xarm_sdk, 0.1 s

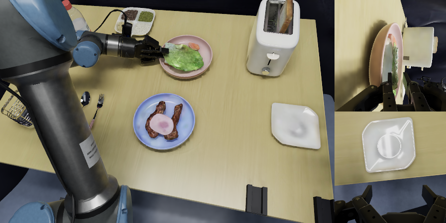R 441 -380 105, 2 20 -98, 99 -10 0, 87. L 645 191 56, 20 -93 -31, 7 -30 95, 22. Camera 64 0 750, 43 17 -89, 19 -98 -9
right.set_servo_cartesian([441.2, -380.3, 105.1, 180.0, -11.8, 84.1])
right.set_gripper_position(847)
left.set_servo_cartesian([644.8, 190.8, 56.1, 108.2, 0.3, 12.3])
left.set_gripper_position(218)

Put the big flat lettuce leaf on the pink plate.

right.set_servo_cartesian([441.1, -380.2, 105.1, 180.0, -11.8, 84.1])
right.set_gripper_position(848)
left.set_servo_cartesian([641.5, 210.5, 63.6, 108.2, 0.3, 12.3])
left.set_gripper_position(272)
